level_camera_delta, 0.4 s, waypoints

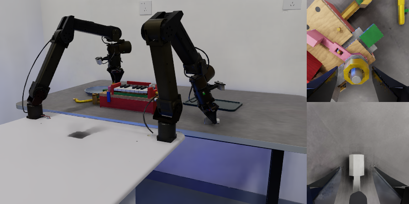R 231 353 1042, 39 92 5, 9 1 -100, 44. L -194 263 1380, 0 100 0, -40 0 92, 48. Camera 371, 0 26 97, 100 1 0

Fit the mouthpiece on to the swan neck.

R502502501501499499499 L501501502501500500499
